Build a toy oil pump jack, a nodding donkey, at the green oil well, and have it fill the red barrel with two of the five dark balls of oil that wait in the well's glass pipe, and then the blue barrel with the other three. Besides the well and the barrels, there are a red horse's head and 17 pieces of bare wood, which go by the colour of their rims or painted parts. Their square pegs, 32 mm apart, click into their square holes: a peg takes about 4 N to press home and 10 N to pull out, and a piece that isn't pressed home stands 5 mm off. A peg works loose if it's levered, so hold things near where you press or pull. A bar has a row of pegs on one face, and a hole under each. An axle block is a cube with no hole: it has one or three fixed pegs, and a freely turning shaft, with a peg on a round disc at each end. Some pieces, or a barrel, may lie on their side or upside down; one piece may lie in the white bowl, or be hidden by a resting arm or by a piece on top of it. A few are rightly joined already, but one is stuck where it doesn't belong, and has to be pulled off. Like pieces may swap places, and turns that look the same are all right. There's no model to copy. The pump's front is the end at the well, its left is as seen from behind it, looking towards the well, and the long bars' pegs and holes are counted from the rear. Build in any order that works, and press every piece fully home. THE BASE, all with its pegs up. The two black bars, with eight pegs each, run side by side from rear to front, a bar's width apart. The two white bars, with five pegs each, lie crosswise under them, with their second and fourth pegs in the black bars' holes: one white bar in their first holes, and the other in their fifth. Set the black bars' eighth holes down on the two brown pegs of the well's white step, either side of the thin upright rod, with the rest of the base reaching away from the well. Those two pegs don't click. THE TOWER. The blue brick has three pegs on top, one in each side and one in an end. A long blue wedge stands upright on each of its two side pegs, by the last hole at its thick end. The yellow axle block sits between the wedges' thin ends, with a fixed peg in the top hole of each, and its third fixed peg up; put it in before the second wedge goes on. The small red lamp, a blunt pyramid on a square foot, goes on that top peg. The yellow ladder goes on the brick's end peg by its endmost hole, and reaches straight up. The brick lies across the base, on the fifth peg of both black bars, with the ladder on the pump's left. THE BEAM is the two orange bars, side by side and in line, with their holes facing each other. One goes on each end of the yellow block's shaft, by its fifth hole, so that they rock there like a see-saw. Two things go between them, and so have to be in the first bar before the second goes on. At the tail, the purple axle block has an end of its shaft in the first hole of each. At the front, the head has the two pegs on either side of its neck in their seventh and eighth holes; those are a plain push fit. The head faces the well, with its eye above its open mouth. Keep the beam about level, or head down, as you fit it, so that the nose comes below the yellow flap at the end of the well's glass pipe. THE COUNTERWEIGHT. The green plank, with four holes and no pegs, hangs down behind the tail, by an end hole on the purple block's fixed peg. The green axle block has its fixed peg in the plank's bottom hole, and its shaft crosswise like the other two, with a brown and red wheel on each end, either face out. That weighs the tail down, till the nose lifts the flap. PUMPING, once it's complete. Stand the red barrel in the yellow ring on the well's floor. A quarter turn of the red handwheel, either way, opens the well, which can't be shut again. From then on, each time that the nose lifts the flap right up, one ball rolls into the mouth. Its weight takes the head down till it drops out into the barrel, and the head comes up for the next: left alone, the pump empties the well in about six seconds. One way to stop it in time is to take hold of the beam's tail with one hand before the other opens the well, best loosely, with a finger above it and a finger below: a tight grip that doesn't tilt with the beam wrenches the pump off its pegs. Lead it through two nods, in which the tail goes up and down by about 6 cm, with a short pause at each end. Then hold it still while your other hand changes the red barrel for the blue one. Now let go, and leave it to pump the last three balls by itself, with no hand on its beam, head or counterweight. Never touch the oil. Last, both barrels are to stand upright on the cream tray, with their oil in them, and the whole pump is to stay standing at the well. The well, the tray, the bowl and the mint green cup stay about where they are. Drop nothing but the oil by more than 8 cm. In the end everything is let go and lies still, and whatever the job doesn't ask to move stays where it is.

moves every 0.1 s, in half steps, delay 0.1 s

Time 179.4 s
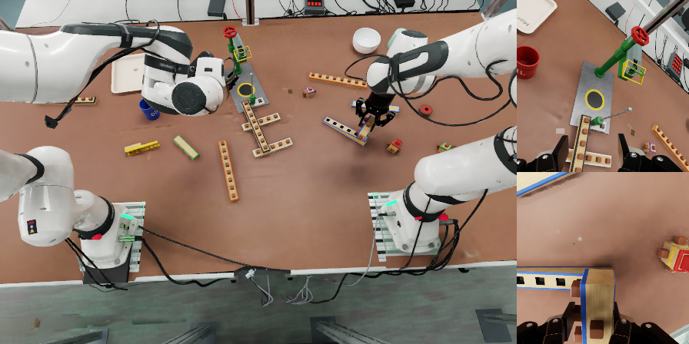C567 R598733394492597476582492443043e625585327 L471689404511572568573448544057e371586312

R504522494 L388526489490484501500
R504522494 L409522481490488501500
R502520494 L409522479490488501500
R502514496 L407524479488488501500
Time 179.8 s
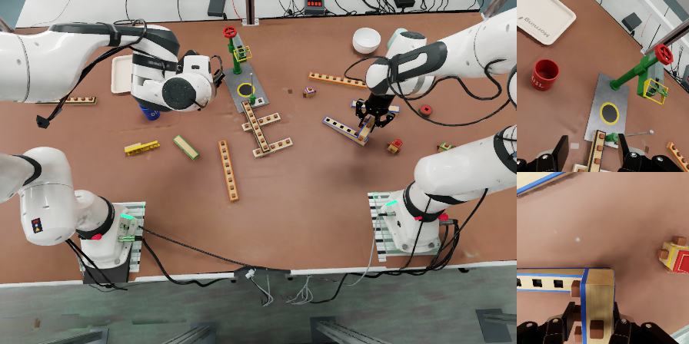C567 R599735393493597475581491442043e625586328 L459692407504574567571450550057e368586311

R500508498 L395528484488486503500
L411522481488490501500
R500496502 L409524481488490501500
R498494504 L405524480488488501500
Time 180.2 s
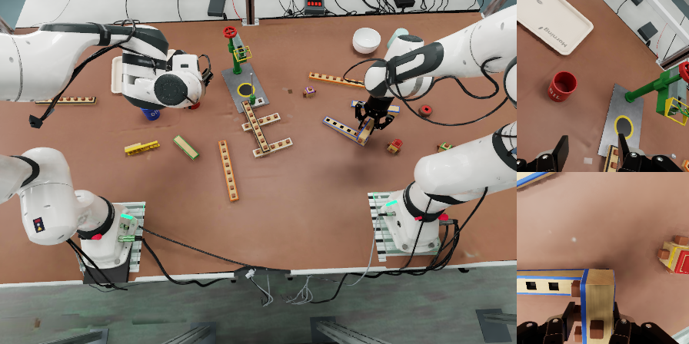C567 R599737393494596474581490442043e625586331 L448696410498575566568453556057e365586311

R498494504 L395528484486488503500
R498494504 L415522479488490501500
R500494502 L413522479486490501500
R500496500 L411524477486490501500
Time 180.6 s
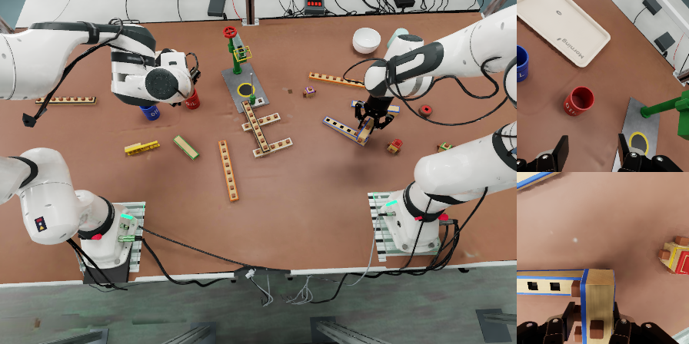C567 R599737393494596474581490442043e625586331 L436699413492577563565456562057e363586310

R500496498 L401528480486488501500
R500496498 L421524473486492499500
R500496498 L419524473486490499500
R500496498 L417526475486490497500
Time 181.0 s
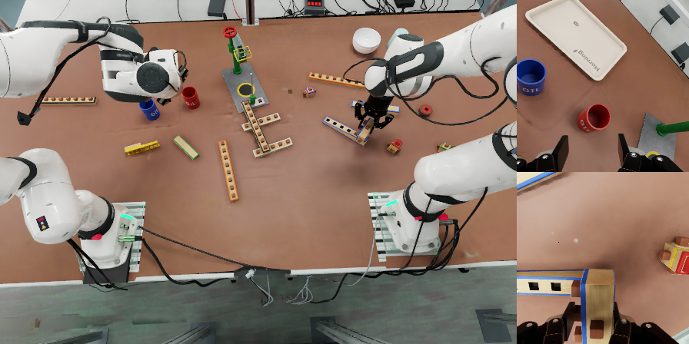C567 R598736393494596474581490442043e625586331 L425702416487579560561459568057e361586310

R502496498 L409530477484488497500
R502496498 L427524474486492497500e465502474
R502496498 L427526474486492497500e467502476
R502496498 L427528474484492495500
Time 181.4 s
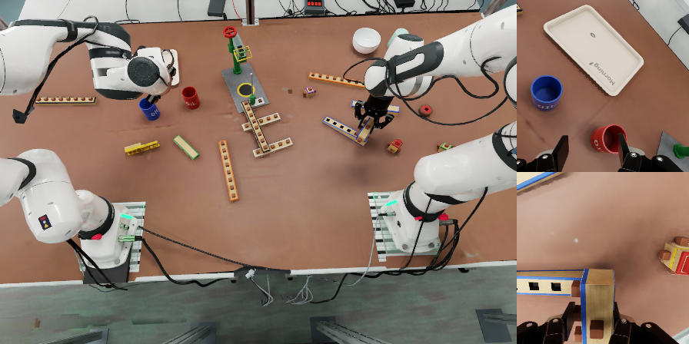C567 R598736393494596474581490442043e625586331 L412705419481580556557463573057e359586310

R500496498 L421532475482488495500
R500496498 L442528473484492493500
R500496498 L439532474484490493500
R502498498 L437536476482490493500
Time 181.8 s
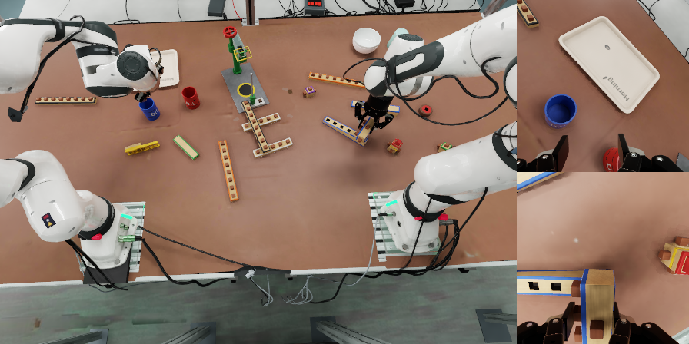C567 R598736393494596474581490442043e625586331 L400707421476582552553466577057e358586310

L427542480482488493500
L445538477484490491500
L445542481482490491500
L443546483482490493500
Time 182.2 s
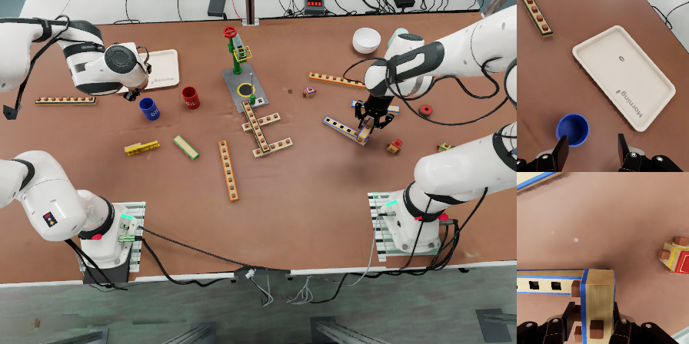C567 R598736393494596474581490443043e625586330 L389709423473584548548468582057e357586310

L433550488480488493500
L451544487484490493500
L446542493484488493500
L444542499484488493500
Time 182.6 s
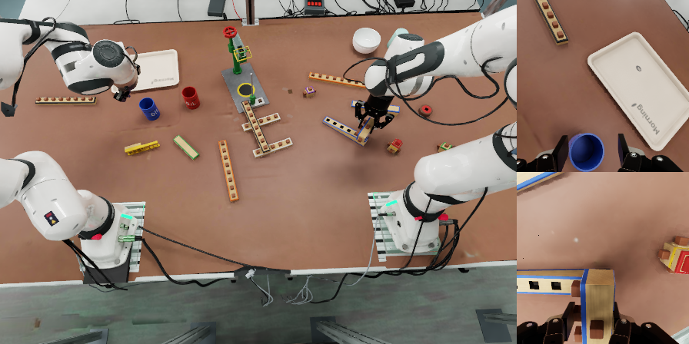C567 R598736393494596474581490443043e625586330 L378713423471586542543472586057e357587312

L434544504484486493500
L450538501486490493500
L448540503486488495500
L444542503486488493500
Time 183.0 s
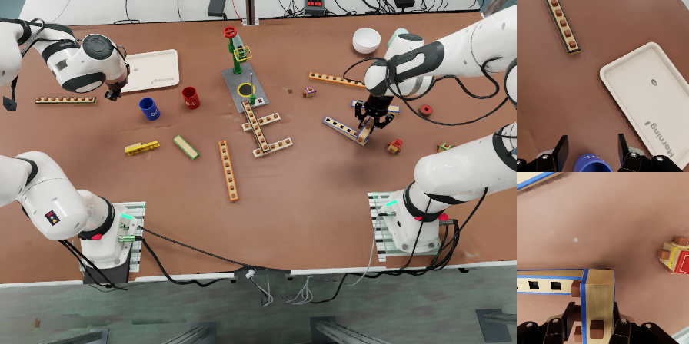C567 R599736393494596474581490442043e625586330 L367717426469588536537476590057e359587315

L436544506486486493500
L450538503488490493500
L444538505488488493500
L442540505488488493500
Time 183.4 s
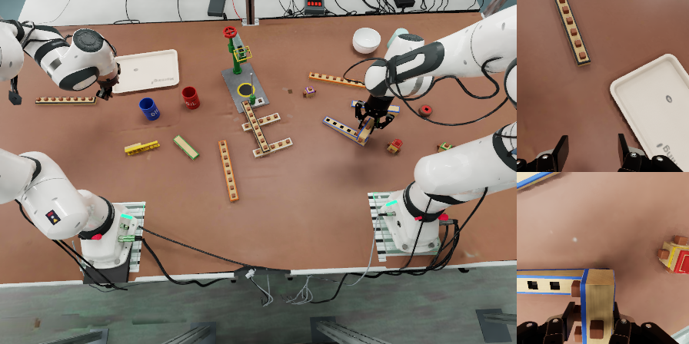C567 R599736393494596474581490442043e625586330 L357720428468590530532480593057e363587320

L429542508488486493500
L446538505490488495500
L440538506490488495500
L437540508490486493500
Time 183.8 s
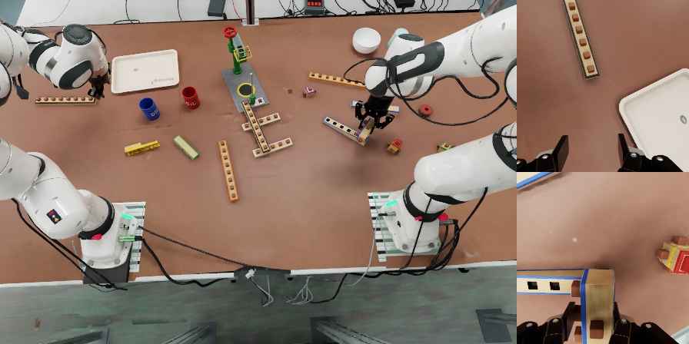C567 R599736393494596474581490442043e625586330 L347724430468592524526484595057e368588326

L427542512488486493500
L441536509492488496500
L439536508492488496500e517522555
L437538510490486493500e509526559
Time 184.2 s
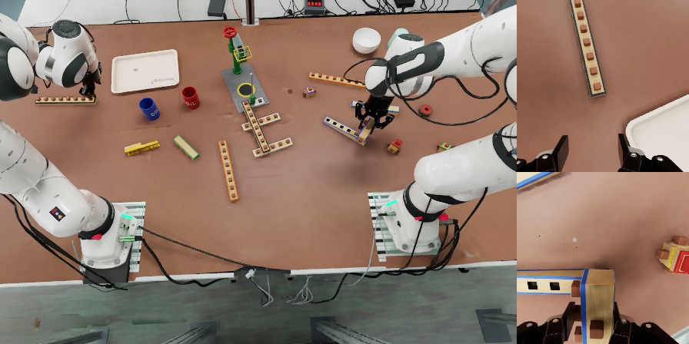C567 R599736393494596474581490442043e625586330 L336727433468593518520488597057e372591334

L427540512488486491500
L442534507490488493500
L438534504490486493500
L440536506488484491500
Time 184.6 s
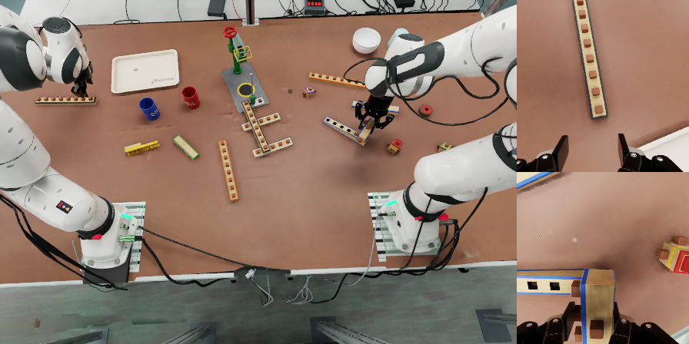C567 R599736393494596474581490442043e625586330 L325731436468594513514491599057e372595342

L433536508488484491500
L446532507490488491500
L448530505490488491500
L458528504492488492500
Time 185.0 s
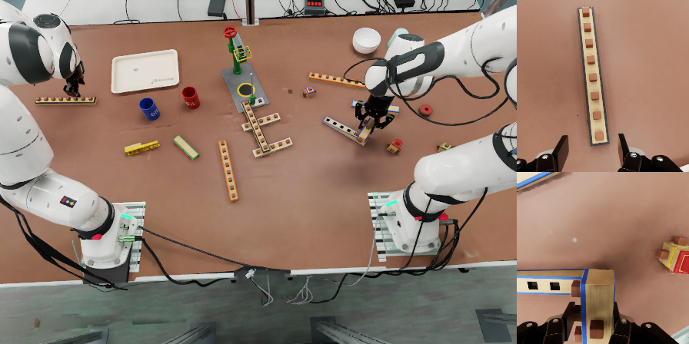C567 R599736393494596474581490442043e625586330 L314734438469595508508495600057e371599349

L464526502492488492500
L468524502494490492500
L476522499495490490500
L484518497495492490500
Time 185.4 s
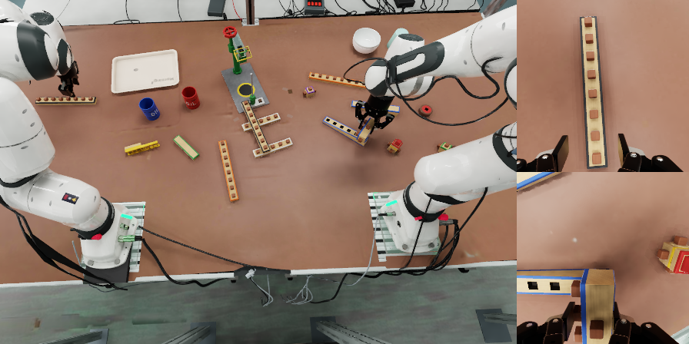C567 R599736393494596474581490442043e625586330 L307736440469595504504497600057e369602354

L488516495495492490500
L490514495496494492500
L492514496496494492500
L492514494496494492500
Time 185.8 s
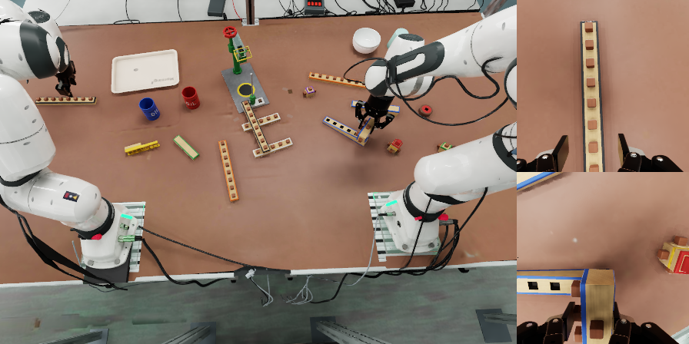C567 R599736393494596474581490442043e625586330 L304738441470595502502499600057e368604357

L492514494497494490500
L496512494499494490500
L502512492498496492500
L507510490498496492500
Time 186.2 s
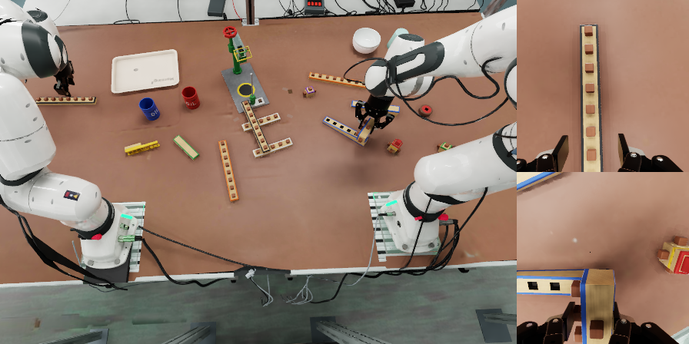C567 R599736393494596474581490442043e625586330 L301738441470596501501499600057e367606358

L511508489498496492500
L511508489498496492500
L511508489498496492500
L509506490498496494500
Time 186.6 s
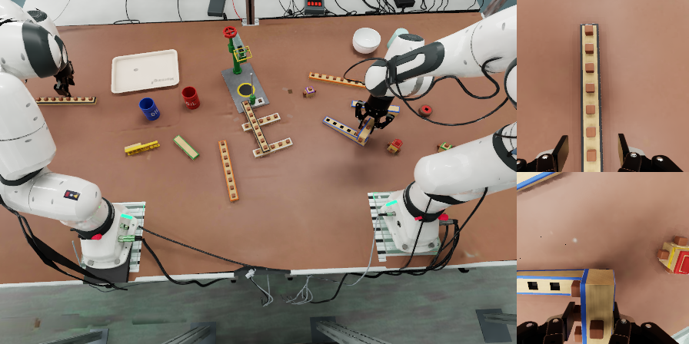C567 R599736393494596474581490442043e625586330 L302739441471596500500500600057e367606358

L504504492
L502502496
hold
hold
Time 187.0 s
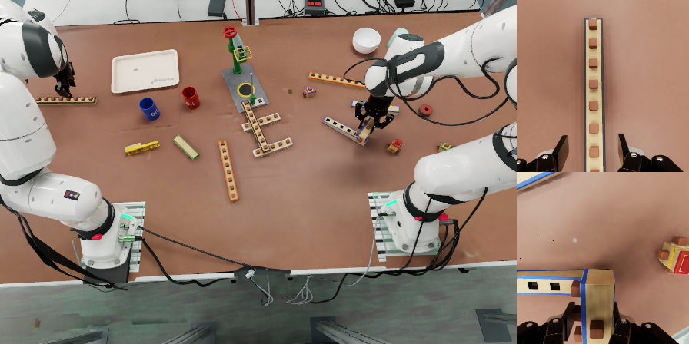C567 R599736393494596474581490442043e625586330 L303740440474596499499500600057e367606358

hold
R498504500
R500510500
R500516498
R500522498
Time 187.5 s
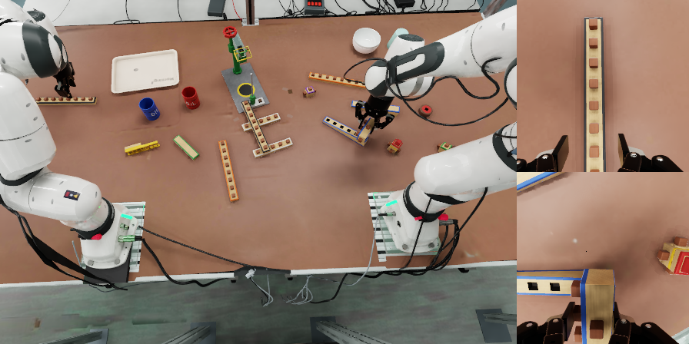C567 R599736393494597475581490442043e625586330 L303740440474596499499500600057e367606358

R498522498
R496520500
R494518500
R494518502
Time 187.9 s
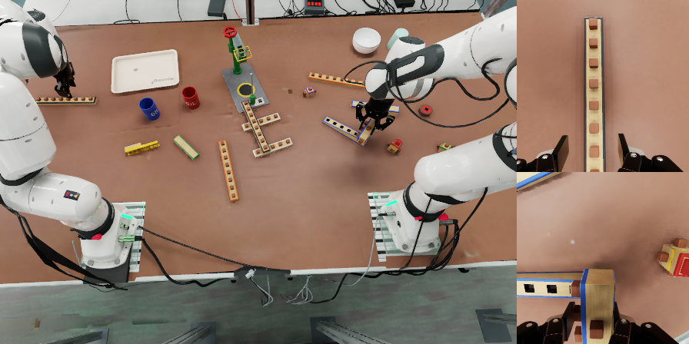C567 R600737393494597476581491442043e625586330 L303740440474596499499500600057e367606358

R494518502
R494520502
R494520502
R494522502
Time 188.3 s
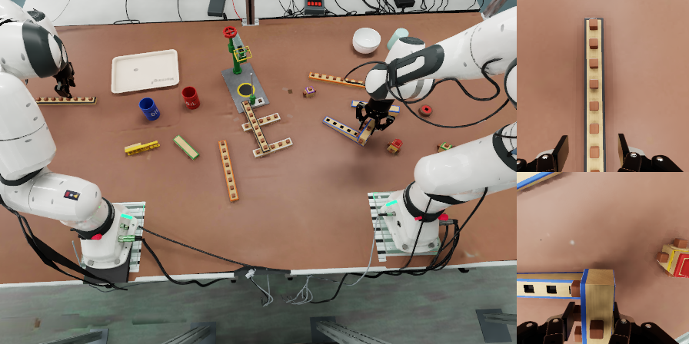C567 R600738393494597476581491442043e625586330 L302740440474596499499500600057e367606358

R492522502
R492522502
R492524502
R492524502
